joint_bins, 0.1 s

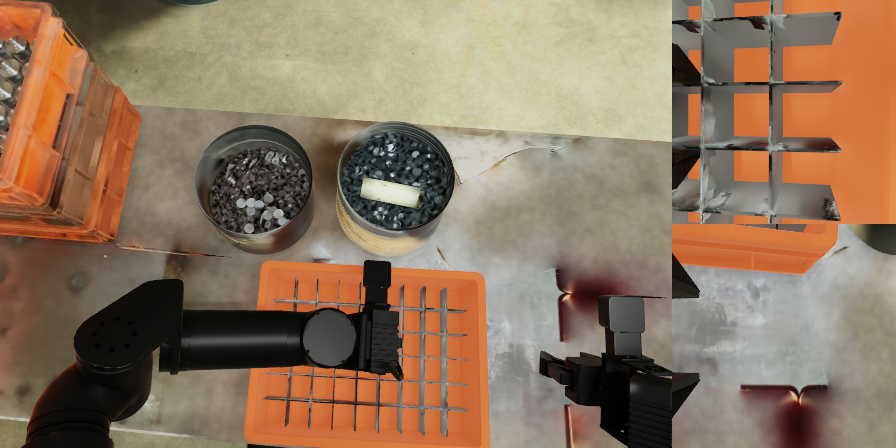R joints -21 -99 51 -135 -123 29 -44, 282 -343 177, 26 0 -97, 0 -100 0, 57. L joints -63 16 -105 -94 147 5 72, 305 -38 50, 0 0 -100, -3 -100 0, 43. Camera 279 23 960, 27 1 -96, 3 -100 0

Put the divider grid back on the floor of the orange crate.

128 128 128 128 128 128 128 138 128 128 128 128 128 128 128 139
